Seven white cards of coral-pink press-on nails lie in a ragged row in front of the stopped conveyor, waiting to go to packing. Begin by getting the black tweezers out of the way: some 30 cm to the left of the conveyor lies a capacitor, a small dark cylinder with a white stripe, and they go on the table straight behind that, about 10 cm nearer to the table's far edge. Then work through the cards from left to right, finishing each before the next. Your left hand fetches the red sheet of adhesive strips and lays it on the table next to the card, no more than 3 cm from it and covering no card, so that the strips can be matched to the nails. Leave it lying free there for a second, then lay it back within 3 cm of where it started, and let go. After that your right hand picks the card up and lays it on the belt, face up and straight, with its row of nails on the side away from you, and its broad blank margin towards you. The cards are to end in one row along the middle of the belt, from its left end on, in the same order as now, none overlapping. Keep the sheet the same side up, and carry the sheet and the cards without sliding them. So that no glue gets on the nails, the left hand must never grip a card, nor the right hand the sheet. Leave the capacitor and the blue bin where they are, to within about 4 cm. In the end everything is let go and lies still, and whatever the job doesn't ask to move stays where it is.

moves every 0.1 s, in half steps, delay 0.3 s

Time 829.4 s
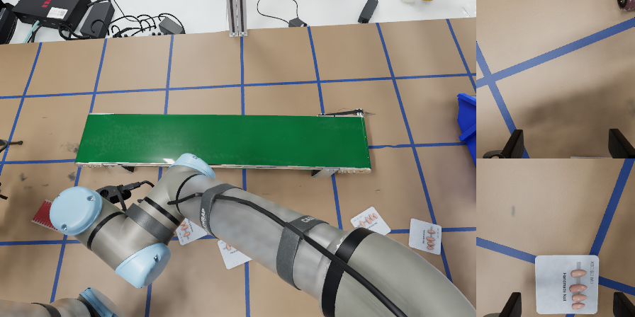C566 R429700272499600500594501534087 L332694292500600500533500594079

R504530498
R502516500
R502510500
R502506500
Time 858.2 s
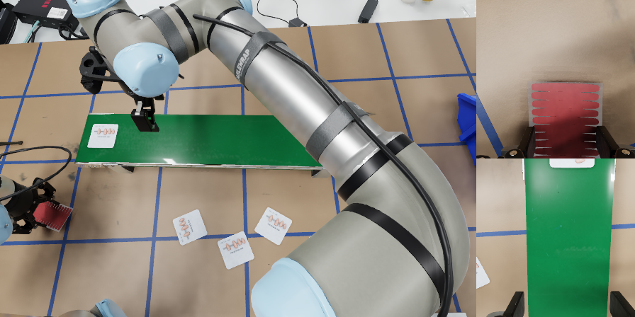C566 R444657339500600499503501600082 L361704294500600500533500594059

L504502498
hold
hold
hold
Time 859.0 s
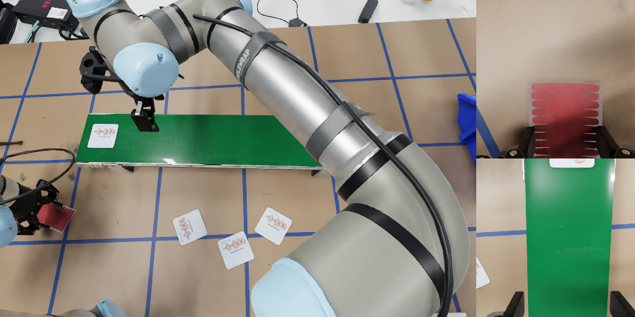C566 R444657339500600499503501600082 L362707293501600500534500594059

L498464500500500502510
L498456502
L498452502
L498462502
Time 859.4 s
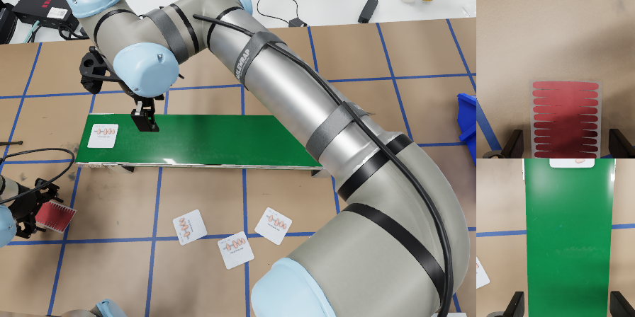C566 R444657339500600499503501600082 L362705293501600500534500594079

L498474502
L498484502
L498492502
L498496502
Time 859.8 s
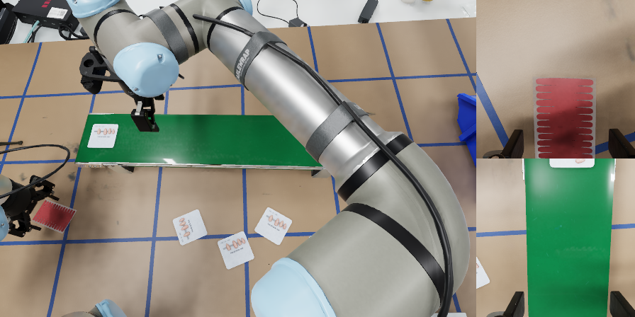C566 R444657339500600499503501600082 L362700293500600500534500594079

hold
hold
hold
hold
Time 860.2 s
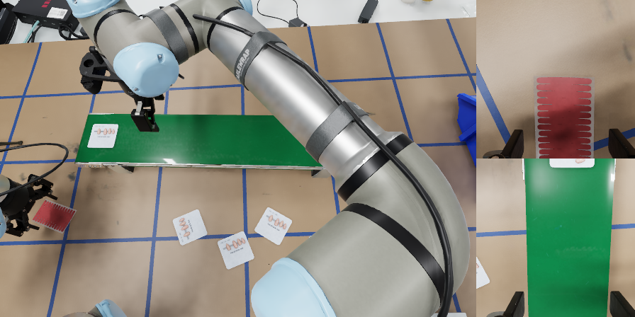C566 R444657339500600499503501600082 L362699293500600500534500594079

R500504496
R498518484500494500500
R496536466500490500500
R494558440500482500500
R496582416502476500500
R502602390502470500500
R510618366502466500500
R521628346502464500500
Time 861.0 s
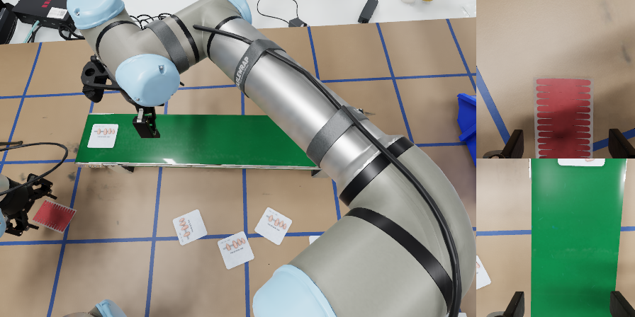C566 R444661336500600499499501600082 L362699294500600500534500594079

R533632332500462500500
R545632322500462500500
R555626320500462500500
R563614326502464500500
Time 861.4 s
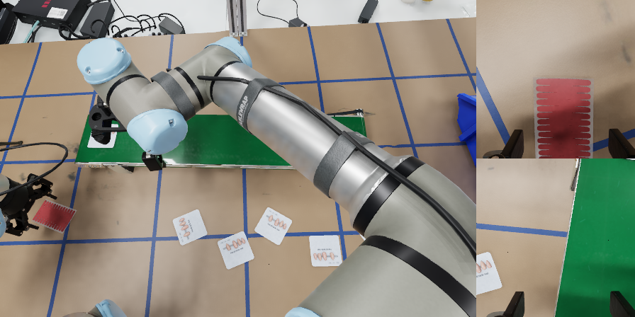C566 R445677319500600499484501599082 L362699294500600500534500594079

R565600342502468500500
R560580366502474500500
R548558400500480500500
R532536434500488500500
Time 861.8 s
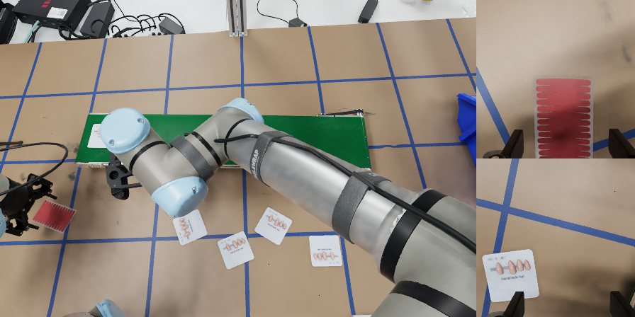C566 R450690300500600499471501596082 L362699294500600500534500594079

R520520462500492500500
R510510480
R504504490
R502502496
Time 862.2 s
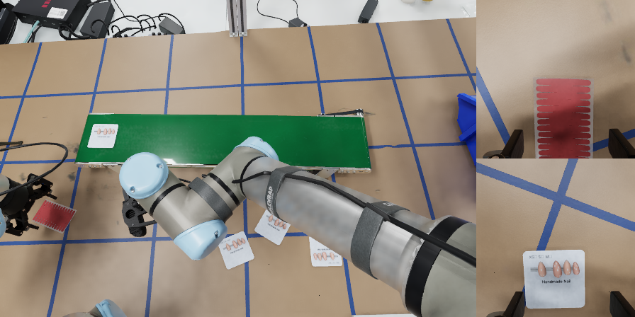C566 R456698287500600500462500593082 L362699294500600500534500594079

hold
hold
hold
hold
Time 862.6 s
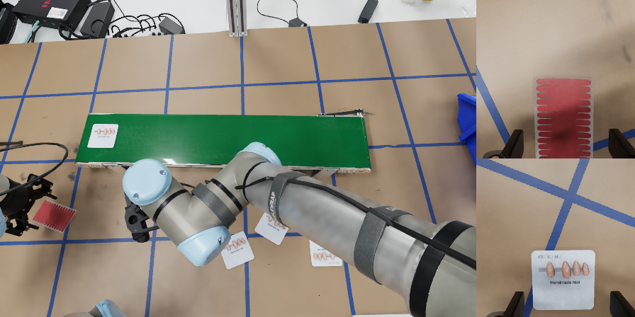C566 R457699285500600500461500592082 L362699293500600500534500594079

R498518500
R496554498
R496574496
R498568496
R500550496
R500530498
R502516498
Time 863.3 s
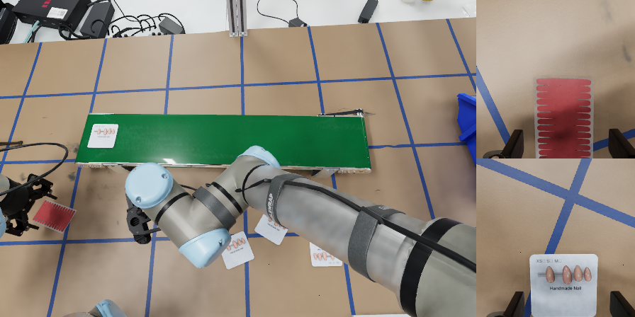C566 R457703285500600500461500592082 L362699293500600500534500594079

R500510498
R502506498
R500504500
hold
